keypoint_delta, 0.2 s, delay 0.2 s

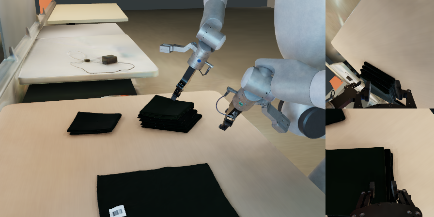R 51 463 1254, -44 88 19, 37 -1 93, 35. L 198 458 1023, -17 68 71, -41 61 -68, 50. Camera 545, 0 38 92, 100 0 0

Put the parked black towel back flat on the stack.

R516427466487500461510501529 L500500500498502497501497503
